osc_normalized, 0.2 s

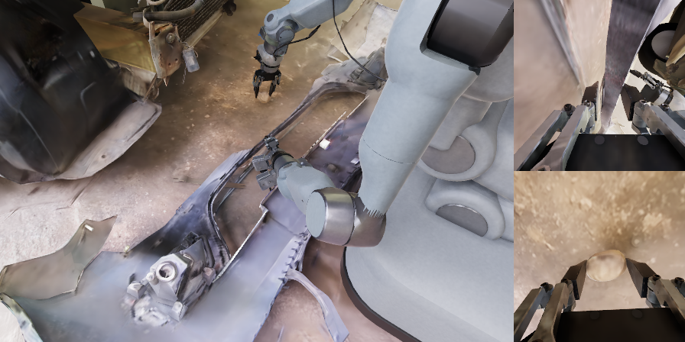R 584 -256 50, 16 4 -99, -58 -81 -13, 54. L 430 -60 58, 69 -61 -38, 47 -2 88, 27. Camera -46 689 954, 37 -53 -76, -82 -57 0

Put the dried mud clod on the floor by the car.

[0.027, -0.015, -0.080, -0.002, -0.005, -0.015, 0.08, 0.004, 0.000, -0.033, -0.002, 0.031, 0.001, 1.00]
